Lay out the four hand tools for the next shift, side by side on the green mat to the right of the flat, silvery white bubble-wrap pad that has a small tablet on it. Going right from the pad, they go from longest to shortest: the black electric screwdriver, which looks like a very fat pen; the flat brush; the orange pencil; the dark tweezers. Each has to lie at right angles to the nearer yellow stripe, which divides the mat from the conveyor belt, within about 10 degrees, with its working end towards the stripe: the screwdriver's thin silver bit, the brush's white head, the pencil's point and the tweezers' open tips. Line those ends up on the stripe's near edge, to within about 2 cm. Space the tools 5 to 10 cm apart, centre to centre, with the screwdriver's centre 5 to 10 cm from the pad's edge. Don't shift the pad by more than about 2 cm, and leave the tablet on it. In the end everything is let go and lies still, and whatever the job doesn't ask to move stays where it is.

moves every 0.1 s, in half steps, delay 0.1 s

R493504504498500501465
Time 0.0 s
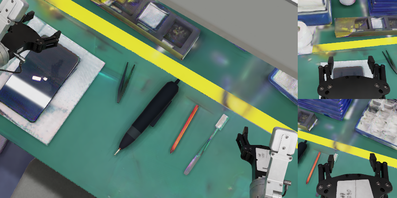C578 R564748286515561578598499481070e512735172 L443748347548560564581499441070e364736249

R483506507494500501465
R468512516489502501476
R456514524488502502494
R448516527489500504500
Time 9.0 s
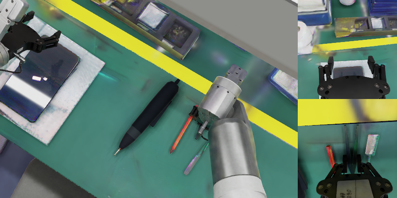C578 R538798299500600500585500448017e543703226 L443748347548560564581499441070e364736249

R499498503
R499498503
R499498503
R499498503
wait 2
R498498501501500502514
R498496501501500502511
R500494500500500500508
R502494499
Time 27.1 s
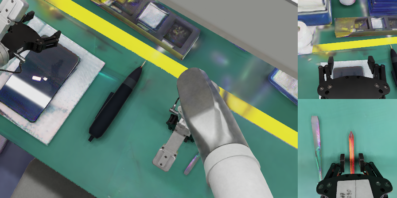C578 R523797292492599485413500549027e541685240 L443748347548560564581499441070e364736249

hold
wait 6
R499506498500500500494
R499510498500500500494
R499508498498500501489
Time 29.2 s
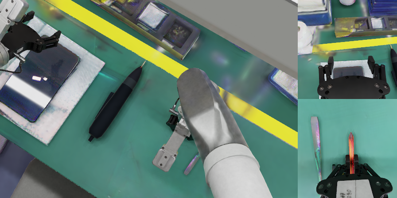C578 R522797291491598485413500549007e542684239 L443748347548560564581499441070e364736249

R503452505500516500500
R501438511500532500500
R504448519502552499500
R500466521502568499500
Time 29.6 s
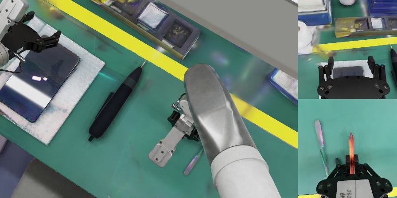C578 R522788293488598487427500568007e545680237 L443748347548560564581499441070e364736249

R501484518502576499500
R501490518500576500500
R500496516500574500500
R498500517500574500500e513522474
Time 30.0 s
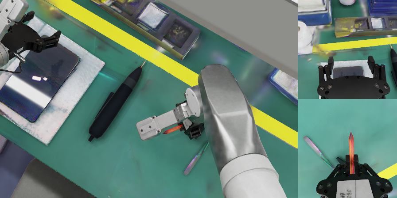C578 R523785296484599495474500597007e548680232 L443748347548560564581499441070e364736249

R495500516501576502500e512526473
R494500515500576504500
R498500517501576502500
R498500517500576500500
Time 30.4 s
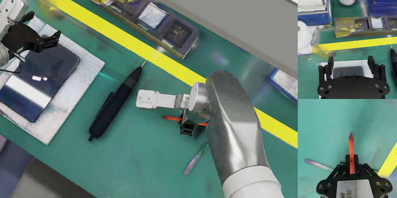C578 R523786300484599505531500595007e550685228 L443748347548560564581499441070e364736249

R495498516501574502500
R494498517501574502500
R495500516501572502500
R493502516501570502500e483572478
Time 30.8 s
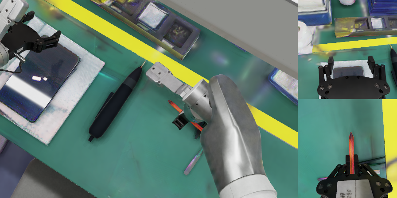C578 R524785304490599513576499565007e549692224 L443748347548560564581499441070e364736249

R493502513499562503500e477578479
R487502510501552506500
R490502510500546504500
R500500509500540500500
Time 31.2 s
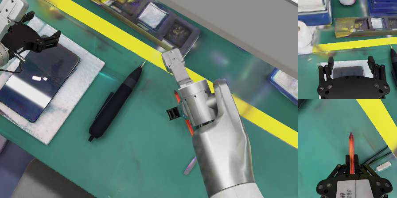C578 R523786306494598517596501529007e546702222 L443748347548560564581499441070e364736249

R501498511499540498500
R498500508500542500500
R496502509501544502500
R492504511502548503500e487512510
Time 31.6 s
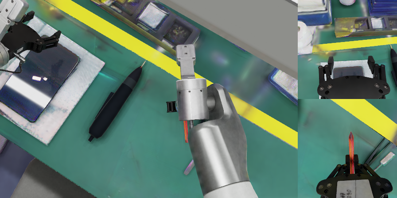C578 R524785308501598518600499499007e543705223 L443748347548560564581499441070e364736249

R496508514499552503500e492498518
R505510513499554498500
R501522513500552500500
R494534510501548502500
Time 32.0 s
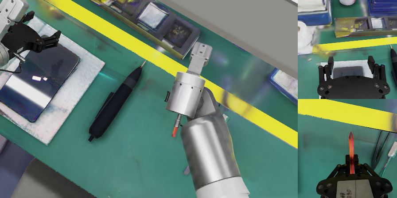C578 R524788311507598516592500461007e540708225 L443748347548560564581499441070e364736249

R494544506498530501500
R494550501498512501500e485506513
R498538501e494498510
R504524500
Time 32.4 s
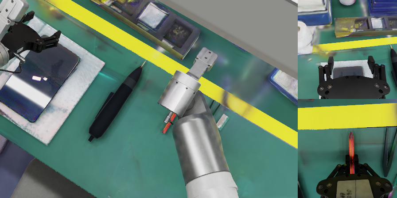C578 R523797311509599515586500448007e536711227 L443748347548560564581499441070e364736249

R499508503
hold
hold
hold
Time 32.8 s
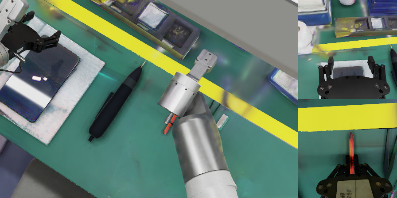C578 R524797311509598515586500448007e536711228 L443748347548560564581499441070e364736249

R498500501501500502521
R498498501500500500521
R500496500500500500516
R500494500
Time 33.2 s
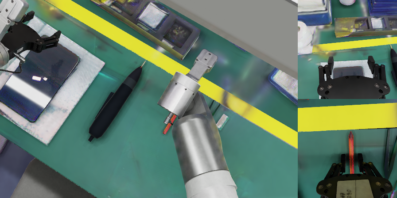C578 R523797311509598515586500449027e536711228 L443748347548560564581499441070e364736249

R500482500
R503468501
R509436491498502501500e531470490
R513410479e542458481
